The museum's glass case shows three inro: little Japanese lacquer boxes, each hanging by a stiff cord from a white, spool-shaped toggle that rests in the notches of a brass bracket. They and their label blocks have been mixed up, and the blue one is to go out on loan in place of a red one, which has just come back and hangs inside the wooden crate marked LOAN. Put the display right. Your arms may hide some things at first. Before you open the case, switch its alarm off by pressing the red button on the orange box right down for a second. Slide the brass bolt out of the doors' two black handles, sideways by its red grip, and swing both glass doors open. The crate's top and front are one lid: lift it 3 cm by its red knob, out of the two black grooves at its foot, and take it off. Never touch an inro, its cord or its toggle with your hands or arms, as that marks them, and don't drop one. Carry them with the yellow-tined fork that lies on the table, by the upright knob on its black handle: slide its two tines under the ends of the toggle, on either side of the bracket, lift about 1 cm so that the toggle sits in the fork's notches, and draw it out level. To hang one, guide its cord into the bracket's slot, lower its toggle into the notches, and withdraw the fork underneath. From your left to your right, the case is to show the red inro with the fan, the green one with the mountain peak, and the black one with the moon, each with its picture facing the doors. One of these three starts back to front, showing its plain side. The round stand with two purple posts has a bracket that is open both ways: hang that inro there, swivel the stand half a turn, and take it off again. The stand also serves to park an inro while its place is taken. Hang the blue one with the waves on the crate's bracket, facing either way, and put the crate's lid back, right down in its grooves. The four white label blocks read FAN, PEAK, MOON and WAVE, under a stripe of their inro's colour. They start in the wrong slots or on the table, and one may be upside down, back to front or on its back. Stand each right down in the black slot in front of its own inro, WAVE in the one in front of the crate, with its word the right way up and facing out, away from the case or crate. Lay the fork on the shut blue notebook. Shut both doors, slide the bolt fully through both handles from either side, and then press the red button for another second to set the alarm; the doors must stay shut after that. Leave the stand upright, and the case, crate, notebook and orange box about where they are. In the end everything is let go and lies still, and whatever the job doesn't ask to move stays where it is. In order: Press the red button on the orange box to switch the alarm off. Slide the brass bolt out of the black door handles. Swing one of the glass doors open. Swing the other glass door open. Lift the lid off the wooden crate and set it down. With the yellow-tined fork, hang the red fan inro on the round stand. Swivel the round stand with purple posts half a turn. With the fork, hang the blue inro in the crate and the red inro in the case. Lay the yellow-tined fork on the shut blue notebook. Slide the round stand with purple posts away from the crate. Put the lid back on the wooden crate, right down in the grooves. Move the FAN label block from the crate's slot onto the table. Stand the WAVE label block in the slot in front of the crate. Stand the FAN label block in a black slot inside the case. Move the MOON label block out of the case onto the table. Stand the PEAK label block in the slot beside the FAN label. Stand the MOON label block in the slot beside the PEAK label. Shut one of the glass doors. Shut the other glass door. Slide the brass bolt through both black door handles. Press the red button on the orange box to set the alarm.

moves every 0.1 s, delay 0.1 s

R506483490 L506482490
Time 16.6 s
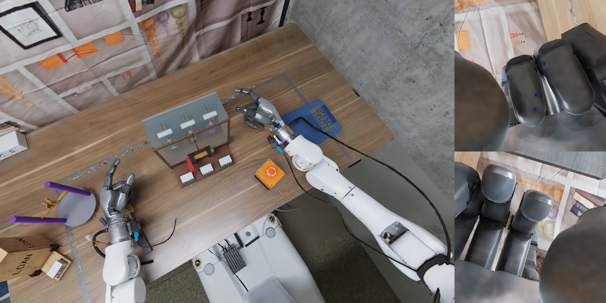C571 R509649345401486502505454411096e612633236 L425661291562494578433549556094e458634151

R511466481 L511464480
R511471480504496494500 L510464479502504507500
R507487485508492487500 L507475484504508514500
R506501490509492484500 L500486486504509517500
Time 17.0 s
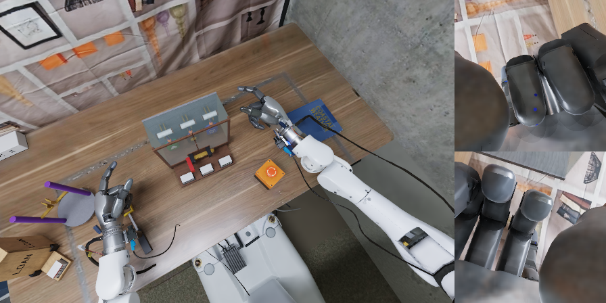C571 R512641339400491499505457410096e621630234 L428650285565497576433545559094e455631142

R504503492509492484500 L497490487504508518500
R503505492509491484460 L495490488504507518500
R503506492510491484460 L496490489504507518500
R503505492510492484460 L496491489503507518500
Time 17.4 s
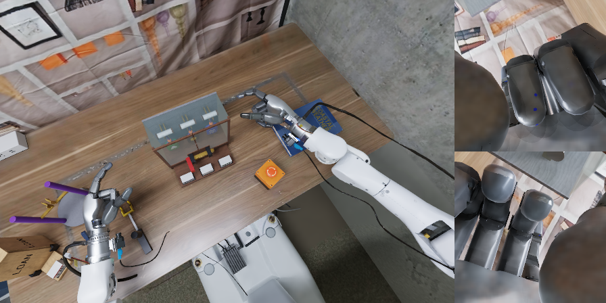C571 R514642336402514488507467406063e629623238 L429645280573511568432523569094e451628141

R502506491509492483460 L496490489503507518500
R502506489509492483461 L496490489503506519500
R503505489509492484484 L496489489503505519500
R503506488509492484500 L496489489503505518500
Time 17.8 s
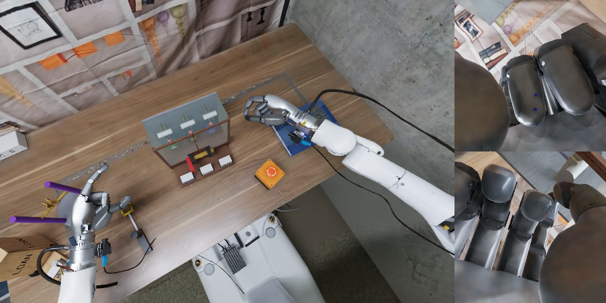C571 R515645333409538481511478403000e634616242 L428642276574528562435503576094e446624142

R504507488509492483500 L496488488503505519500
R504507487509492483500 L496488489502505519500
R505506487509492484500 L496487489502505519500
R505506485509492484500 L496486489502504519500
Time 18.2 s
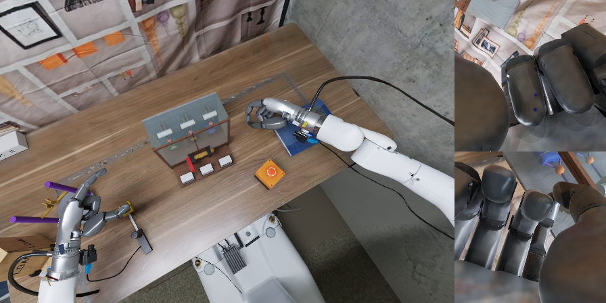C571 R517648328423560478518487402000e638608246 L428638271569546557444484581094e442619142

R506507484509492483500 L496486489502504519500
R506507483509492483500 L498486489502504520500
R507507483509493483500 L499487489502504520500
R508507481509493483500 L499485489502504519500
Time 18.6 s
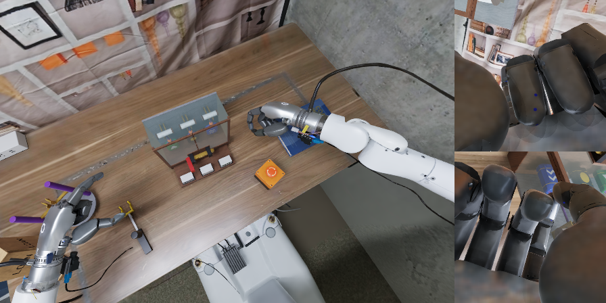C571 R520651323441579480525494403000e641600248 L427635267557563554455469584094e437613139

R508507479509493483500 L499486488501504519500
R510506478509493483500e505492498 L499486488500504519500
R510506477509493484500e505495497 L500486489500504519500
R511506476508493484500 L500486489500504520500
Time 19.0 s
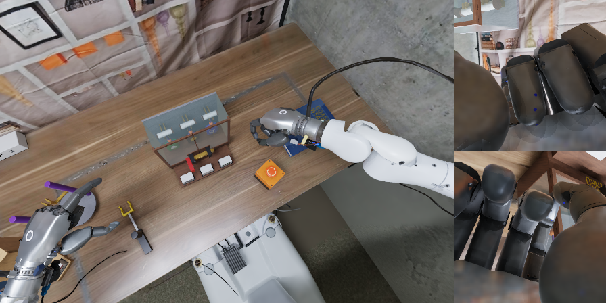C571 R524655315464592487534500406000e644595248 L427630262541576551470459586094e434606134

R513507475508493483500 L500487489500503520500
R514506474508493483500 L500486489500503519500
R514506472508493483500e503498497 L501486489499504519500
R516506470507493483500e502502496 L500487490499504520500
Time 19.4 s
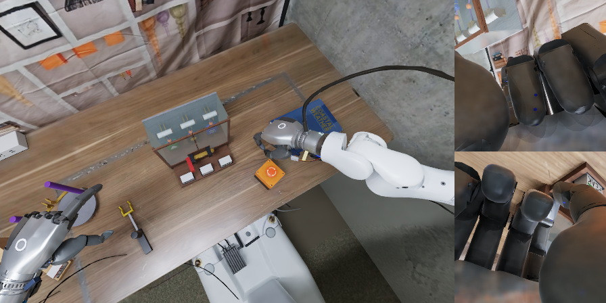C571 R530657307488599497542502409000e645591248 L426626257520585548487454588094e432598128

R516506467506494484500 L500486490499503520500e502492488
R516508470506494485500 L501486489498503519500e504498490
R515512472506494486500 L501485490498504519500
R509522482503497492500e499519492 L501484490498504520500
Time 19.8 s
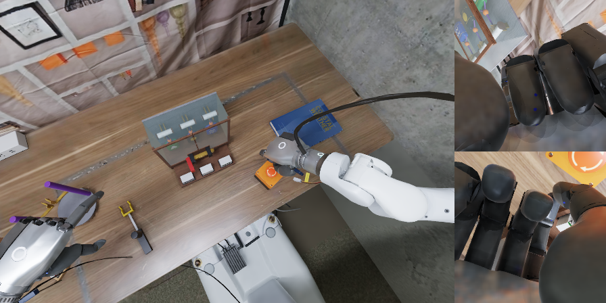C571 R537660297511599508550501413000e646592247 L426623253498590544503456590094e432594124

R502531489e498526488 L501486490498504520500
R501525494 L502487490497504519500e501499496
R502511497 L502487490496505519500e500499499
R501502499 L502486490497505519500
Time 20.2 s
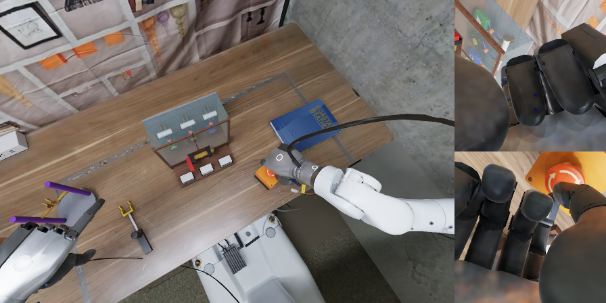C571 R539668293515598509551500414000e645598245 L426619249476589540519464591094e432591122

Re500508494 L501485491497505519500
Re500510493 L502487490495505519500
L502489490495505520500
L501493494497503512500e498501504
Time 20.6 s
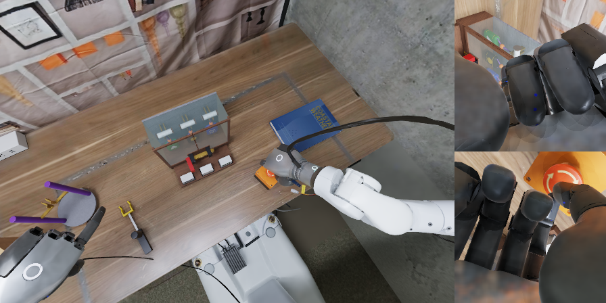C571 R539668293515598509551500414000e645600243 L426615245455582537533477592094e431588122

L502494495497503510500e498502506
L502493495497503511500
Re499511493 L503492495496504512500
Re499512492 L501495497498502507500
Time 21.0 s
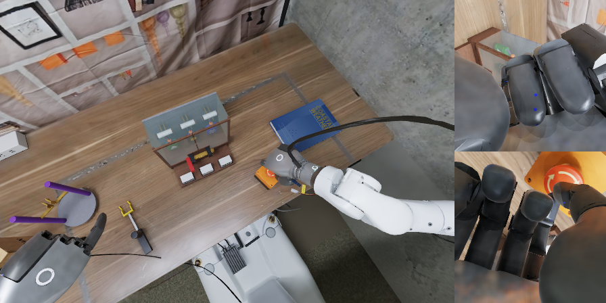C571 R539668293515598509551500414000e645600243 L426613242444576534539488591094e431587123

L500495497498502507500e498501505
L500496495497503509500e497500506
L502493496497504510500
L502495496497503508500
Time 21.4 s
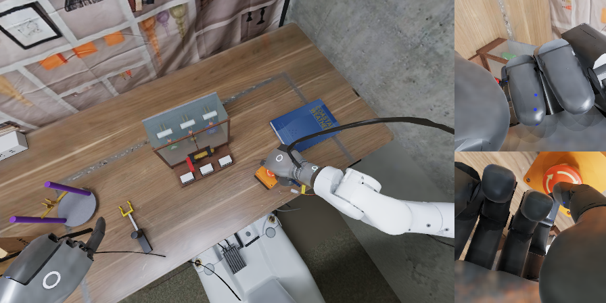C571 R539668293515598509551500414000e645603241 L426611241437570533543496590094e430585124

Re499508495 L502497498498502504500
Re499508495 L502498499e499502503
Le500505502
hold
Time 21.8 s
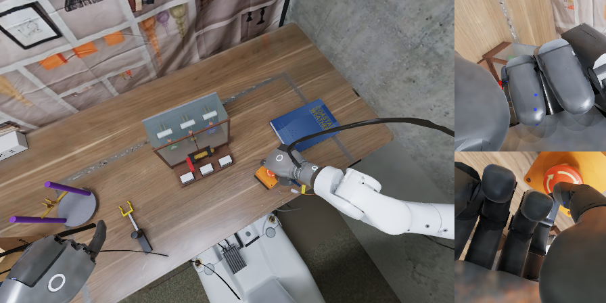C571 R539668293515598509551500414000e645604240 L426610240434567533545500589094e429583125

hold
hold
hold
hold
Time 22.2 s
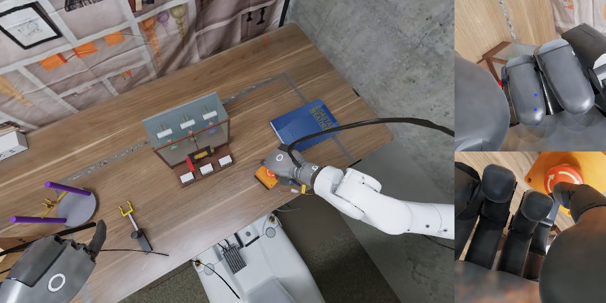C571 R539668293515598509551500414000e645604240 L426610240434567533545500589094e429583125

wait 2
R498503500
R497507501
R498508500
R498509500
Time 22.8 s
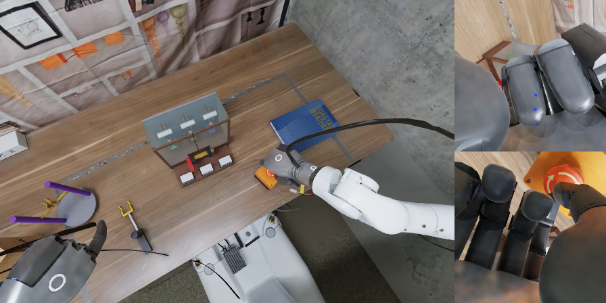C571 R539670293515598509551500414000e644606240 L426610240434567533545500589094e429583125

R497510501
R498510500
R499506500
R500504499
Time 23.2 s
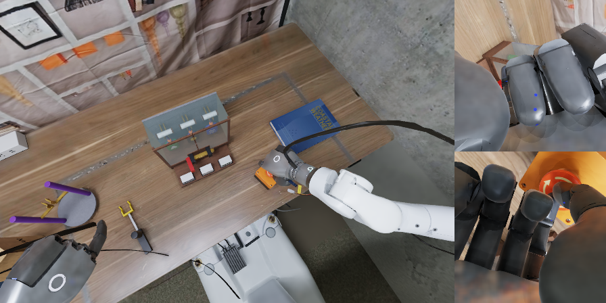C571 R538673294515598509551500414000e644607239 L426610240434567533545500589094e429583125

R501504498
R502505498
R502505497
R502505497
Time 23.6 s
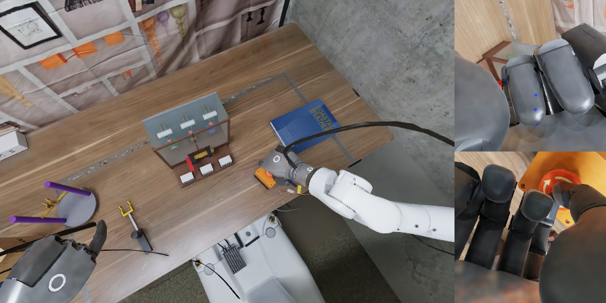C571 R538673294515598510551501414000e644607239 L426610240434567533545500589094e429583125

R503505497
R503506497
R503506497
R503505497
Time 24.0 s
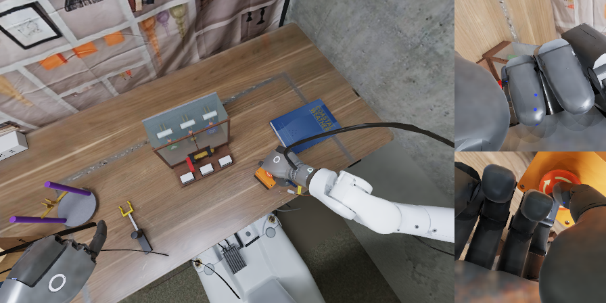C571 R538674294514598510551502414000e644607239 L426610240434567533545500589094e429583125

R503505497
R502504497
R502504497
R502503497
R503503497
R502504497
R502504497
R502504497
R502504498
R502505498
R500500500500500500500
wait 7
R499498500 L508510508500503500500
R499495501 L517519516501506501500
R498492502 L524524520500508500500
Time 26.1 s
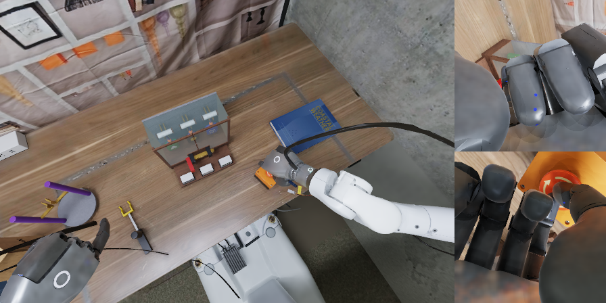C571 R538673294515598510551501414000e644607239 L428612242434567535547500588094e429584126

R497493502 L519517514500506499500
R498487502 L516517514500506500460e497517517
R499480502501498500500 L518520518500508501460e497523522
R498474503502498500500 L525523521500509500466
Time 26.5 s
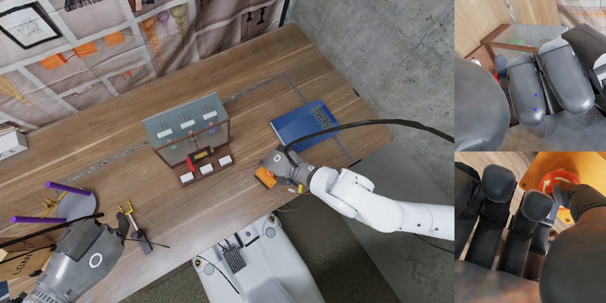C571 R539671294515598509551500414000e644606240 L435619248437566541555500583061e428587131

R498479504 L518516514500506499486
R498483505504495499500 L518517514500506499494
R500484507506491498500e505491500 L519519518500508500500
R501482509508489497500e506489499 L525524519499509500500
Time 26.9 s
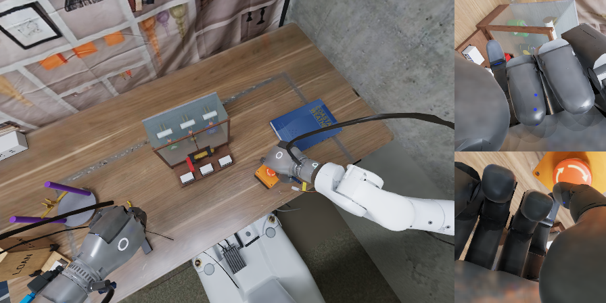C571 R539664295517598513556502417000e645602242 L442626255441566548563500578035e427593138

R501487507505493498500 L517517513499506500500
R502488507505493497500 L517517514500506499500
R502487507506490497500 L517519518501507500500e500506515
R503484510508489497500e505493497 L524524519500509499500e500506518
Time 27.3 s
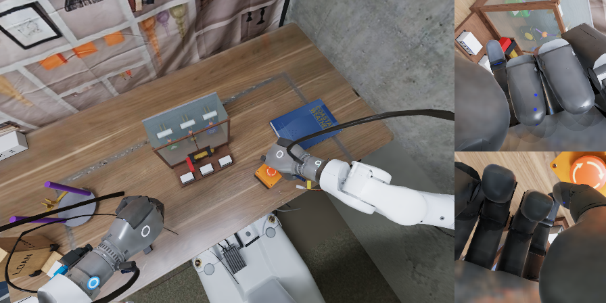C571 R539660297518596522566505425000e647599242 L449633262446565553570500571035e428598145

R503488508505493497500e502506493 L517517513499506499500
R502489507504494498500 L517517514499506499500
R501486508506491498500 L518520518500507500500
R503484509508490497500e503497497 L523524519500508500500e503507520
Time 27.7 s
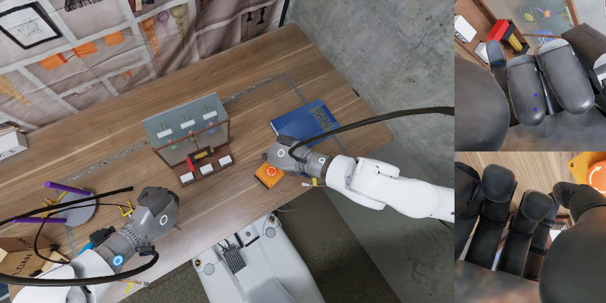C571 R540655299519593532575507434000e648597241 L456640269451565558577500564035e428601152

R503489506505493497500e500509494 L517518512499506500500e500500512
R502489506504493498500 L516517513499506500500
R502485509506491497500 L517520518500507500500
R503483510507490497500e501499499 L523524519500508499500
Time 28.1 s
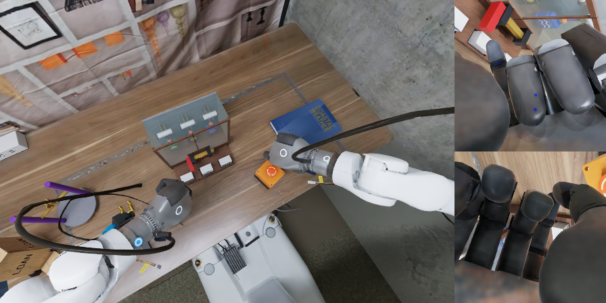C571 R541651301519589541582508444000e649597240 L463648275457564563583501556035e429603159

R502488507505493498500e498509497 L516518512499505499500
R501488507505493498500 L516517513500505499500e502500515
R502486508506491497500 L518519518501507500500e503500519
R502483510507490497500e500499501 L522525519500509500500
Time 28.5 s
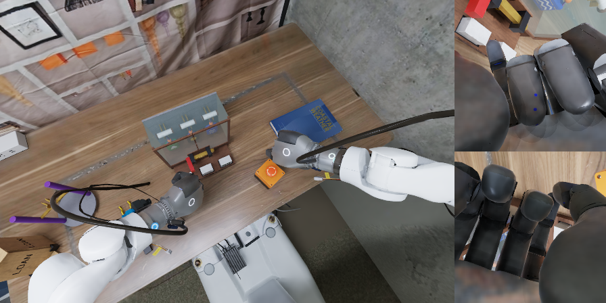C571 R542647303517586549589508455000e649597240 L470655281463564567587500548035e432606166

R502487508506493498500e498507499 L517519512499506500500
R501484509507490497500 L506509505
R502478511509486496500 L500501502
R503482510507491497500e498500503 L498500502
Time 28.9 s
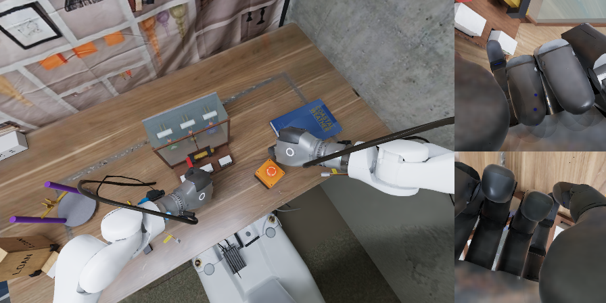C571 R543642306513580558595507469000e649596240 L476660285467565569591500542035e433607171

R503484510507492497500e497505503
R501484508507490497500
R502482509507490497500
R502487507504494498500
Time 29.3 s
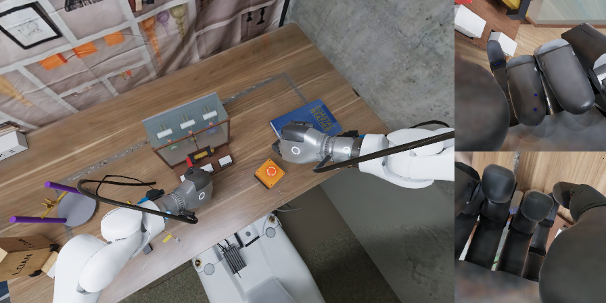C571 R544637309509574567598504483000e649595241 L475660286467564569591501542035e433607171

R501490506503495499500e495506503
R500490505504495499500e494510503
R499489505504495499500
R499489505504494499500
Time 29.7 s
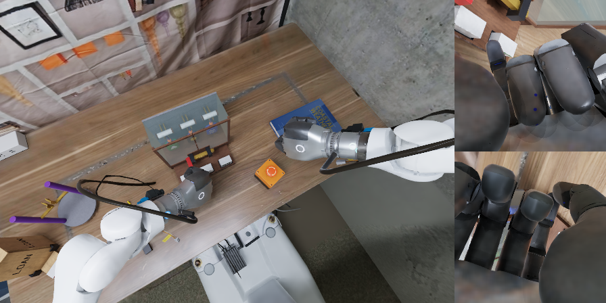C571 R545634310506571571599502490000e648595242 L475660286467564569590500543035e433607171

R501490505504494498500
R501490505504495498500e497502504
R500492504503497499500e497504503
R498494502
